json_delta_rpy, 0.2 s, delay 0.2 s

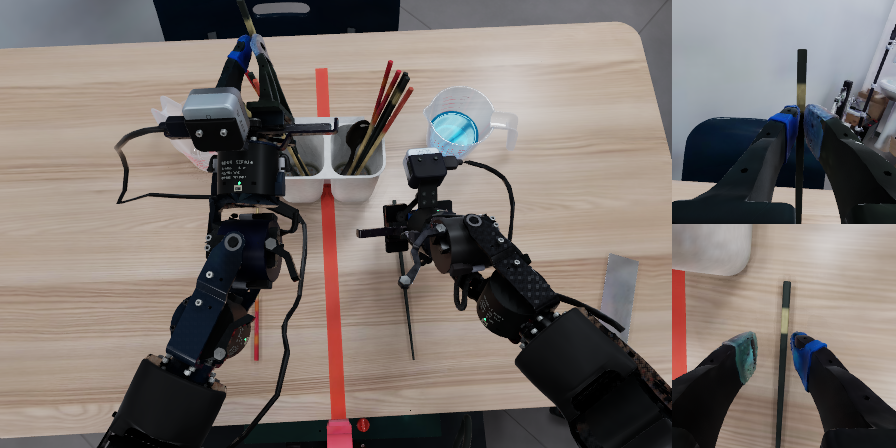R 351 -101 43, 42 18 -89, 10 -98 -15, 21. L 447 69 324, 97 -6 22, -10 -98 18, 5. Camera 140 7 754, 28 -2 -96, -5 -100 1

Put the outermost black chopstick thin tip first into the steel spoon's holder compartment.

{"right": {"position": {"x": -0.6, "y": 0.4, "z": -0.7}, "rotation": {"roll": -0.2, "pitch": 0.2, "yaw": -0.3}, "grip": 0.24}, "left": {"position": {"x": -0.6, "y": -1.3, "z": 0.6}, "rotation": {"roll": 0.0, "pitch": 0.0, "yaw": 0.2}, "grip": 0.00}}
